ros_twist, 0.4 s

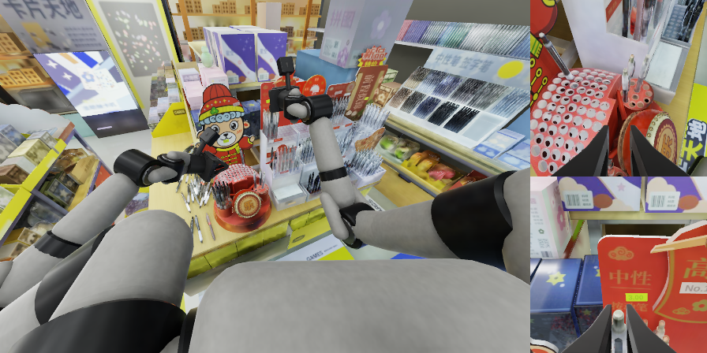R 683 21 462, 90 40 -19, 40 -91 0, 9. L 490 185 303, 57 -60 -56, -73 -68 0, 14. Base. Camera 64 63 676, 71 -3 -71, -2 -100 2

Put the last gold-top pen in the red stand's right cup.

right_twist: {linear: {x: -0.135, y: 0.001, z: 0.019}, angular: {x: 0.00, y: 0.01, z: 0.08}}
right_gripper: {position: 0.000}
left_twist: {linear: {x: 0.000, y: 0.000, z: 0.000}, angular: {x: 0.00, y: 0.00, z: 0.00}}
left_gripper: {position: 0.015}
cmd_vel: {linear: {x: 0.000, y: 0.000}, angular: {z: 0.000}}
